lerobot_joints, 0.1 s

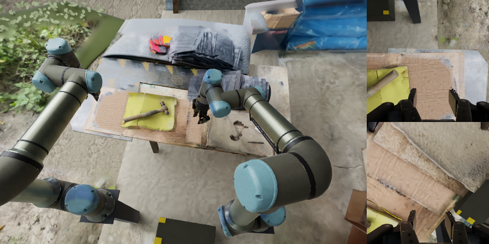R joints 105 -83 107 -113 -81 257, 438 -85 160, -8 14 -99, -88 -48 0, 47. L joints 82 -95 102 -98 -90 -1, 466 450 275, 0 1 -100, 11 99 1, 52. Camera -106 -37 1087, 49 2 -87, 5 -100 0
{"right_j1.pos": 104.8, "right_j2.pos": -82.7, "right_j3.pos": 107.1, "right_j4.pos": -112.9, "right_j5.pos": -80.8, "right_j6.pos": 256.9, "right_grip.pos": 53, "left_j1.pos": 81.8, "left_j2.pos": -95.0, "left_j3.pos": 102.1, "left_j4.pos": -97.7, "left_j5.pos": -90.3, "left_j6.pos": -1.1, "left_grip.pos": 59}

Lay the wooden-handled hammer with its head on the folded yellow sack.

{"right_j1.pos": 100.3, "right_j2.pos": -89.1, "right_j3.pos": 112.6, "right_j4.pos": -111.4, "right_j5.pos": -81.0, "right_j6.pos": 252.4, "right_grip.pos": 53, "left_j1.pos": 81.8, "left_j2.pos": -95.0, "left_j3.pos": 102.1, "left_j4.pos": -97.7, "left_j5.pos": -90.3, "left_j6.pos": -1.1, "left_grip.pos": 60}
